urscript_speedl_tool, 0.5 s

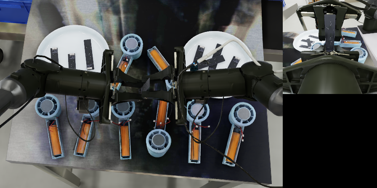R 21 691 273, -96 29 5, 0 -16 99, 20. L -4 719 277, 93 37 2, -2 11 -99, 19. Camera 859, 1 94 35, 100 -1 0

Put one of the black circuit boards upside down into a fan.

speedl(in_tool([-0.001, -0.014, -0.007, 0.04, -0.03, 0.01]), a=5) # right
rq_move(206) # right
speedl(in_tool([0.003, -0.003, -0.007, 0.00, -0.02, 0.03]), a=5) # left
rq_move(148) # left
